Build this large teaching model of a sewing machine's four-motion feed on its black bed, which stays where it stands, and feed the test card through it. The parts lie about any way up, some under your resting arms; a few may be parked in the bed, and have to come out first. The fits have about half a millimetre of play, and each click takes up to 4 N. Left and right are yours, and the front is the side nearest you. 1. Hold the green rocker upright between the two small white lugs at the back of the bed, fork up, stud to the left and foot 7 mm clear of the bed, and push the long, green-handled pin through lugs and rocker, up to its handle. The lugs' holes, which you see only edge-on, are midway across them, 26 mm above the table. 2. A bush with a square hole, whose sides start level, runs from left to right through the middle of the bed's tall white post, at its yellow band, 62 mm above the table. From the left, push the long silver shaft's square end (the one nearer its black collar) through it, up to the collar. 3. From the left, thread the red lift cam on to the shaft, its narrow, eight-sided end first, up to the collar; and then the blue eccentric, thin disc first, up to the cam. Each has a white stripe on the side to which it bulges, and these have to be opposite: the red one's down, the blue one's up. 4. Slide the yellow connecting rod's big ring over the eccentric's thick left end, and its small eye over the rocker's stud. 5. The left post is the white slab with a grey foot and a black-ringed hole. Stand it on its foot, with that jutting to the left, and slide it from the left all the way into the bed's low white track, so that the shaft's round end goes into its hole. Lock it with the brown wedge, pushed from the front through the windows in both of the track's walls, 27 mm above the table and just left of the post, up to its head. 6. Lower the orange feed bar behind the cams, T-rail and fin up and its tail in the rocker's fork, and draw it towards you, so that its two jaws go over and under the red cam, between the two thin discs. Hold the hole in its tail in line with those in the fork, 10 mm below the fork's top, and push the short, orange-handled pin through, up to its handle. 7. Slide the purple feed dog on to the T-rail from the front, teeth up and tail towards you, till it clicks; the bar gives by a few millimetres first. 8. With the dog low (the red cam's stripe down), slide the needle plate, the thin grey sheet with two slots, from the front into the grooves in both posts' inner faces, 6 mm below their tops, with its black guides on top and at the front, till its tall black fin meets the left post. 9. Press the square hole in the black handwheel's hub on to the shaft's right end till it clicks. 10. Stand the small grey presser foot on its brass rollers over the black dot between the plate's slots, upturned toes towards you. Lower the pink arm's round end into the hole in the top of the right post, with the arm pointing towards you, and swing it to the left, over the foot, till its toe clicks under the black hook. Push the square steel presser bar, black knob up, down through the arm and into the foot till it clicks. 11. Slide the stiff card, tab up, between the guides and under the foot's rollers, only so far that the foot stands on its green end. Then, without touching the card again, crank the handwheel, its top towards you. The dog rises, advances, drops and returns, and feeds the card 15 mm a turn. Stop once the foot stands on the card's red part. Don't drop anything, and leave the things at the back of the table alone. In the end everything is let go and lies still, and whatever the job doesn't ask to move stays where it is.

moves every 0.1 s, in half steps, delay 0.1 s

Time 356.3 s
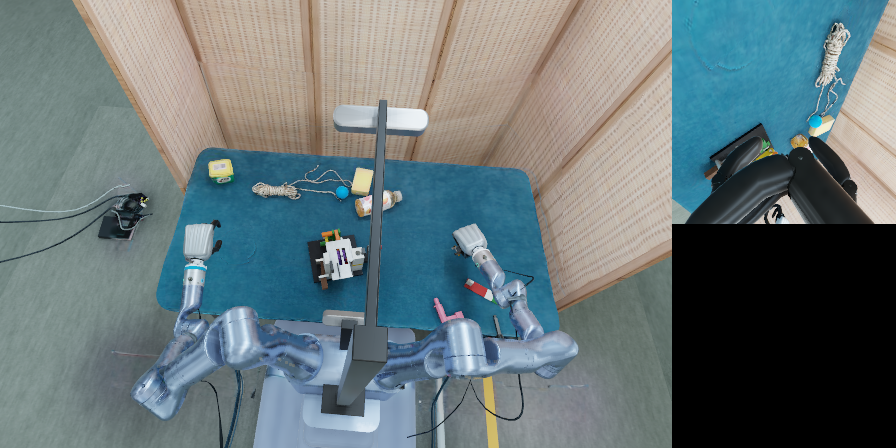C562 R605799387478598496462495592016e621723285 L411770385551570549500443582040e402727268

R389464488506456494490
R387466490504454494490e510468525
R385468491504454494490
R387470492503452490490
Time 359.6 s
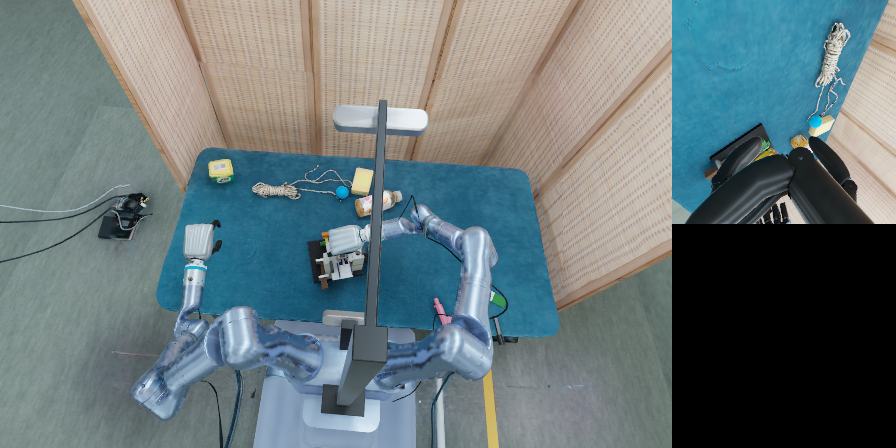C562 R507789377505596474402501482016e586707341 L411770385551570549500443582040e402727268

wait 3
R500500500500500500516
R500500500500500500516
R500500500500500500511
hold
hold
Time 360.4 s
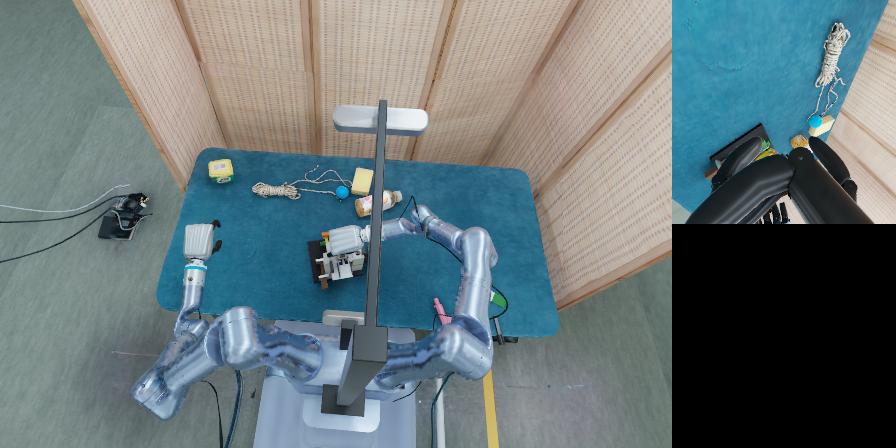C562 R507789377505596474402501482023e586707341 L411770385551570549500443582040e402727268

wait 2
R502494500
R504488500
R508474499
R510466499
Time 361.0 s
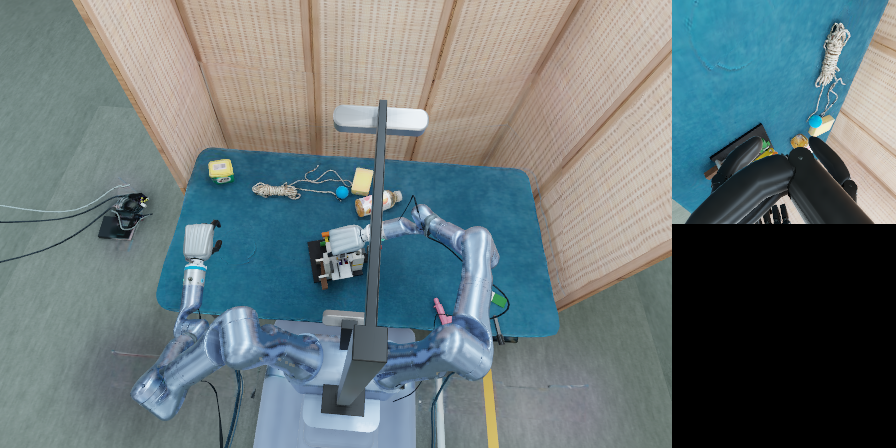C562 R508787377506596474402501481024e587705341 L411770385551570549500443582040e402727268

R512462503
R512460501
R508468501
R504478502
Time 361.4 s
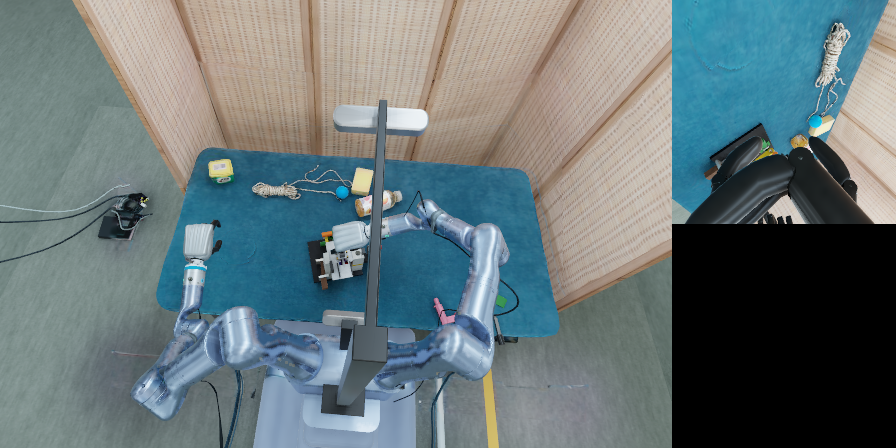C562 R510780377506596474402501481024e590700340 L411770385551570549500443582040e402727268

R502490500
R498494500
hold
hold
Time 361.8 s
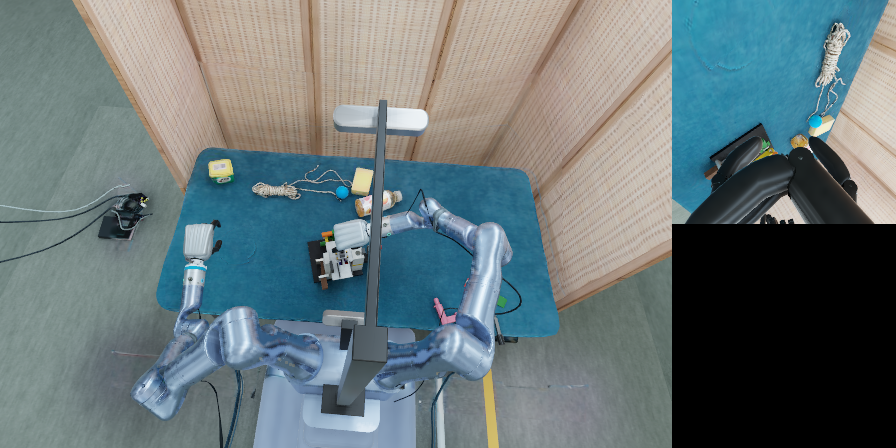C562 R511778377506596474402501482024e592698339 L411770385551570549500443582040e402727268

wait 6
R525506486502512500508
R550512472506522500508
R585524463508538499506
R601526458510548499500
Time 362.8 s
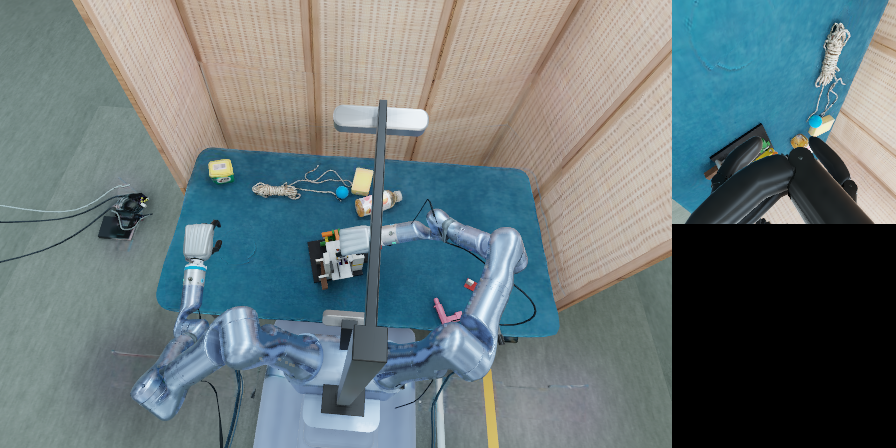C562 R518780371501598478400500495029e603699329 L411770385551570549500443582040e402727268

R613530451510552497500
R615528451510552499500
R616532447508552499500
R612534445508552499500
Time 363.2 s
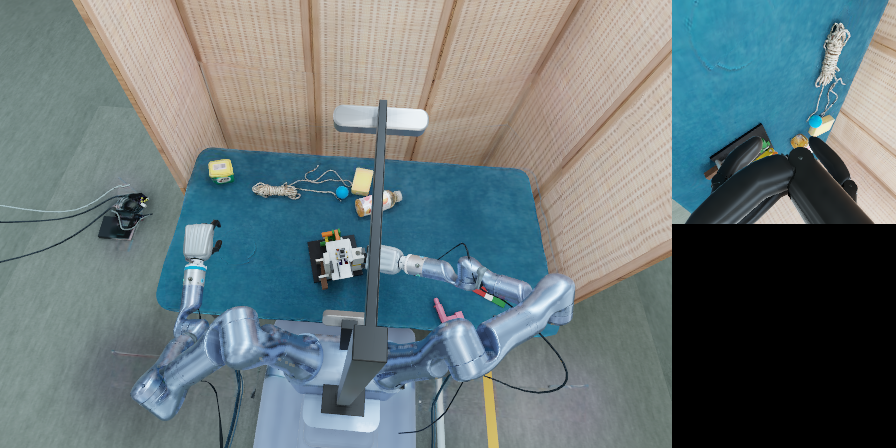C562 R541786360496599486404500529030e621707299 L411770385551570549500443582040e402727268

R608532442510550501500
R610532442510548501500
R608530440510546501500
R604528440512546501500
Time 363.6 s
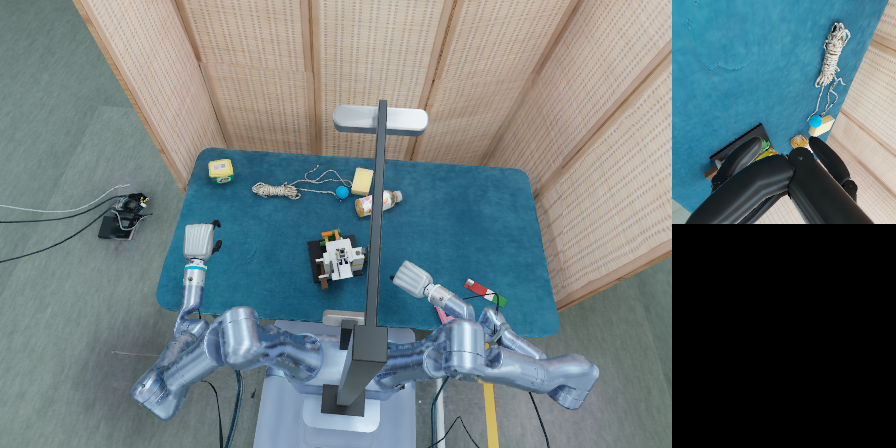C562 R560791350493600496417496556030e620716265 L411770385551570549500443582040e402727268

R606532440512546501500e386532350
R604532440512544503500e379532383
R602534442512540499500
R596534445512540501500
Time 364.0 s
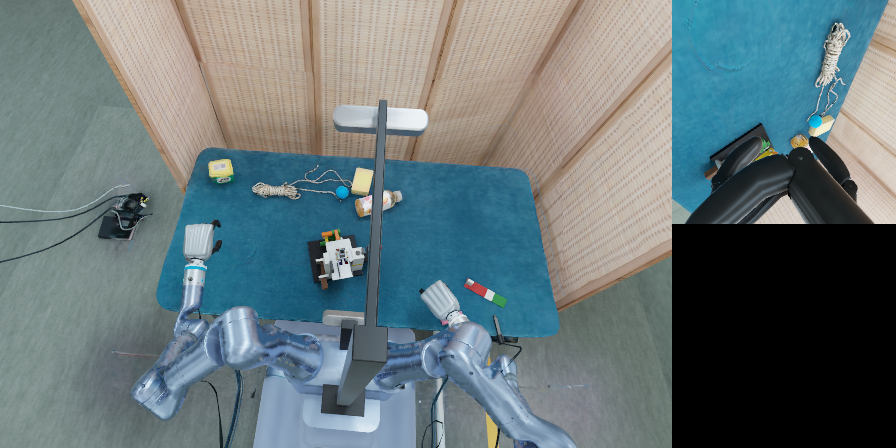C562 R582797338493599507439490578030e600722237 L411770385551570549500443582040e402727268

R581538456510534503500
R567540463508528503500
R541540481508518501500e458544507
R521544490504510500500e469542516
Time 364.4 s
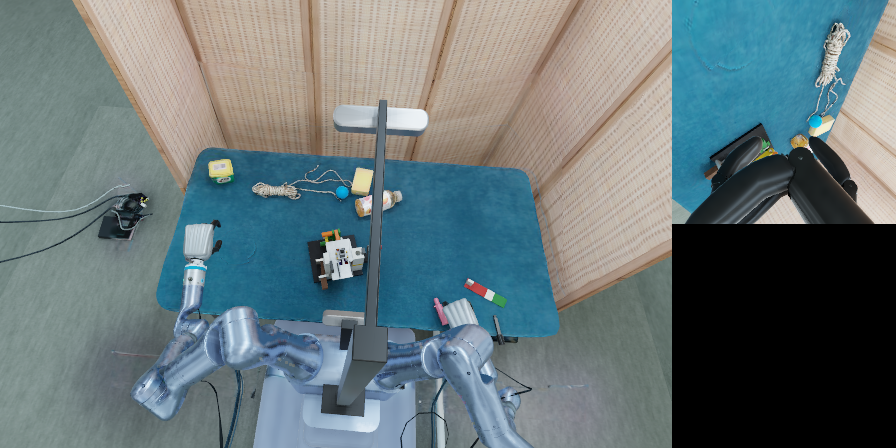C562 R599806329494599515457484589030e586729232 L411770385551570549500443582040e402727268

R504534500
R498526504
R496514502
R498504500
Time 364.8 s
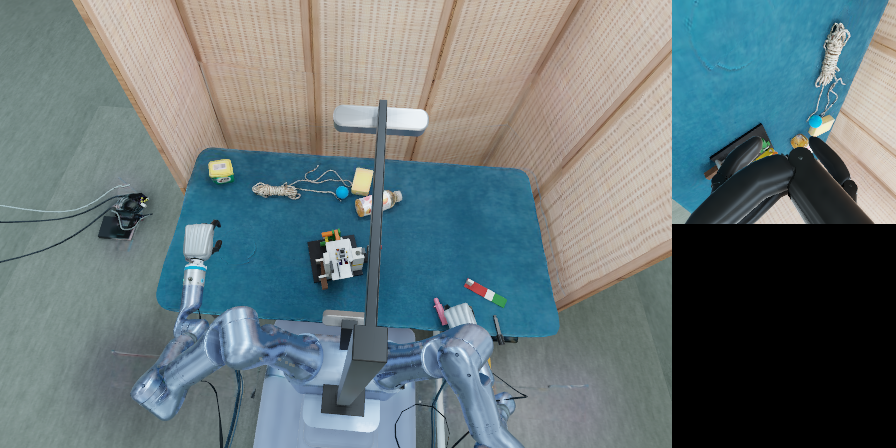C562 R600812329495599516460483590030e583734235 L411770385551570549500443582040e402727268

hold
hold
R500508500
R500514502
R498514502
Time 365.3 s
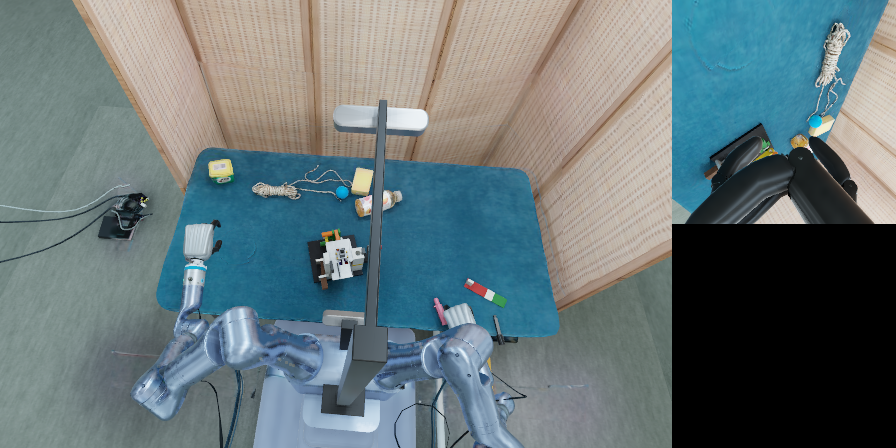C562 R600813329495599516460483590030e583735235 L411770385551570549500443582040e402727268

R498512502
R498514502
R498510502
R498510502
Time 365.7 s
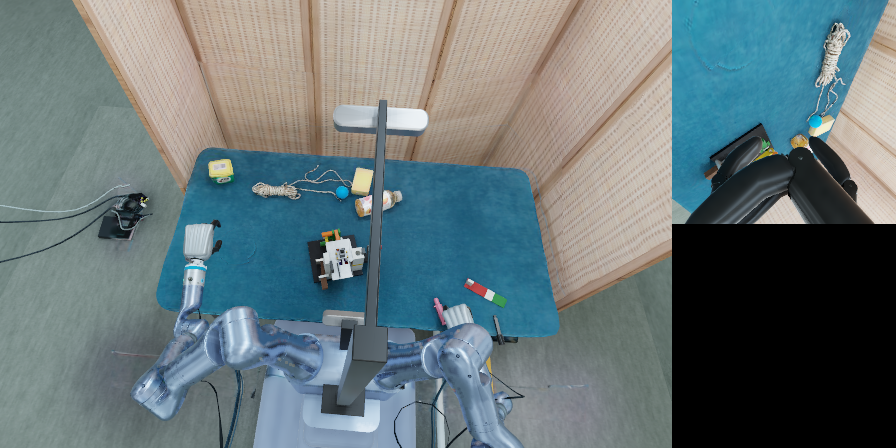C562 R600815329495599516460483590030e583737237 L411770385551570549500443582040e402727268

R500514502
R498514502
R498512504
R498514504
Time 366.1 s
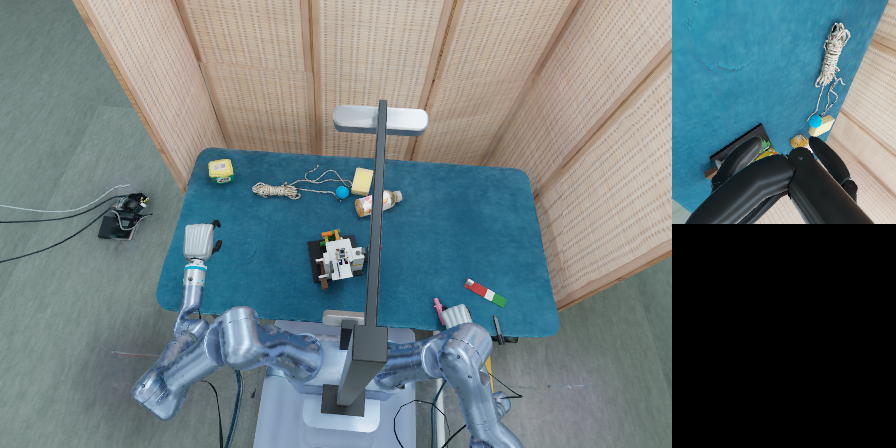C562 R600818330495599516460483590030e583739238 L411770385551570549500443582040e402727268

R498514502e513504509
R498510502e513502507
R498510500
R498508500
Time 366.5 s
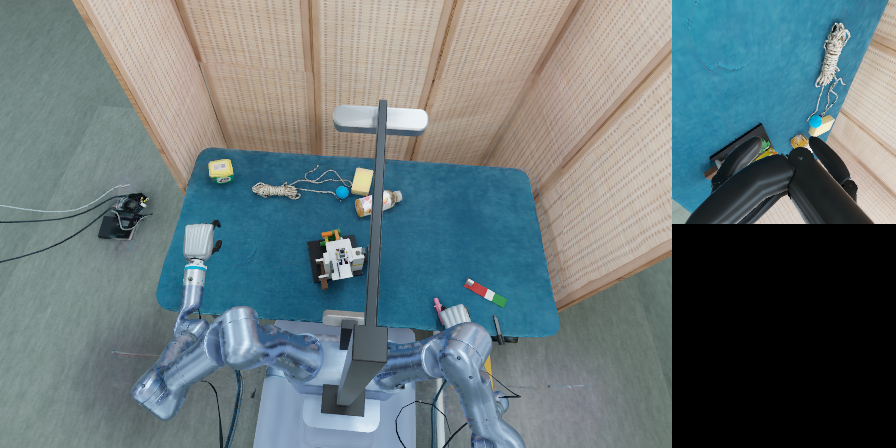C562 R600820330495599516460483590030e584740240 L411770385551570549500443582040e402727268

R498504500
R498502500500500502467
R500502500500502500467
R500502500500500500484
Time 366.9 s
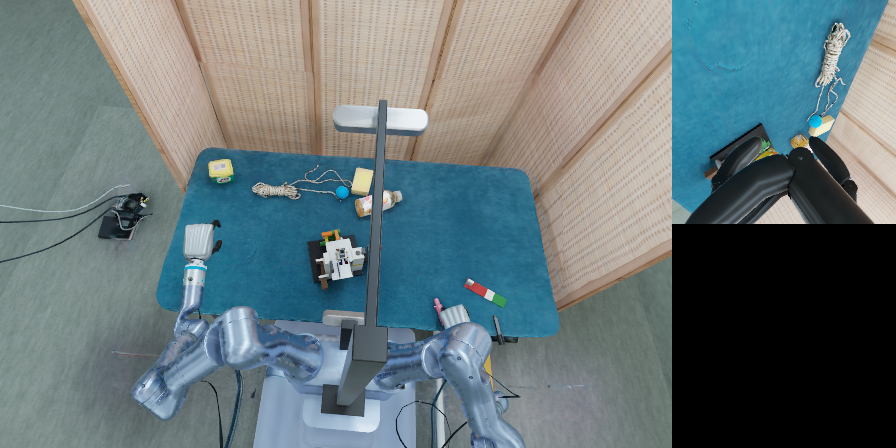C562 R600821330495598516460483590020e584740241 L411770385551570549500443582040e402727268

R500502500500500500484
R500502498500500500484
hold
hold
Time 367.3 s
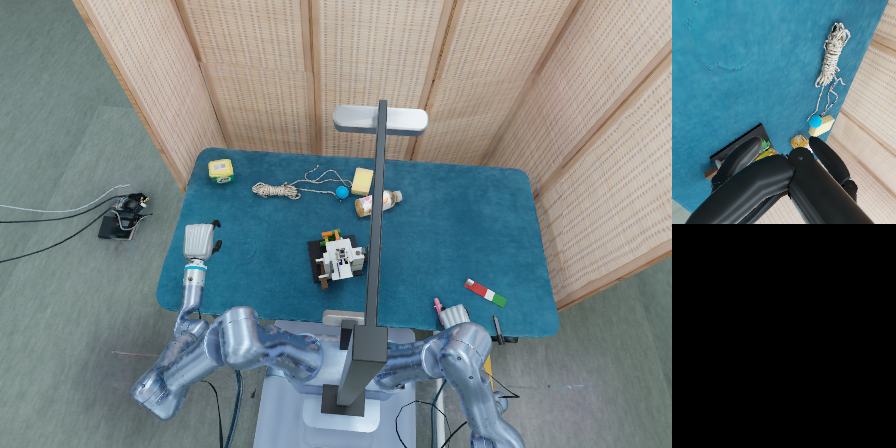C562 R599821330495598517460482590020e584739240 L411770385551570549500443582040e402727268

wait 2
R500476502
R498450504498502502490
R478428526485506511490
R461422543473510518490
R448426558466510523490
